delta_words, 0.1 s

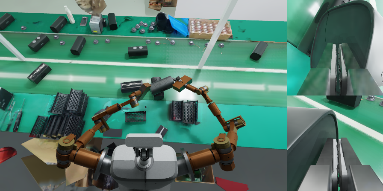R 256 1197 781, -59 41 70, 76 -2 65, 0. L 30 1212 675, 45 70 55, 51 -71 49, 1. Camera 1410, -1 89 46, 100 1 0

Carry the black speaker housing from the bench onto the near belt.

R right 11 up 1 tipaway 0 open 1 L right 16 up 4 away 3 cw 1 open 1
